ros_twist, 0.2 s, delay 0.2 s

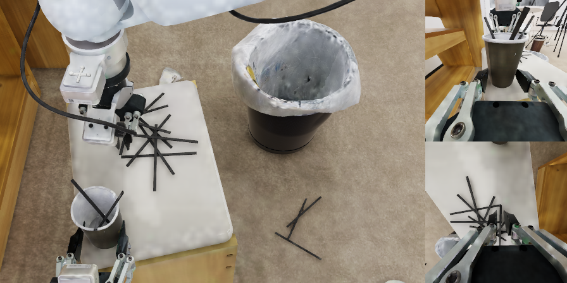R 535 -8 445, -4 5 -100, 72 69 0, 15. L 434 95 455, 75 -62 -23, -64 -77 0, 56. Camera 130 149 1138, 39 -33 -86, -64 -77 0

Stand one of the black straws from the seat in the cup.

right_twist: {linear: {x: 0.000, y: -0.005, z: -0.002}, angular: {x: -0.02, y: 0.00, z: 0.02}}
right_gripper: {position: 0.000}
left_twist: {linear: {x: 0.000, y: 0.000, z: 0.000}, angular: {x: 0.00, y: 0.00, z: 0.00}}
left_gripper: {position: 0.051}
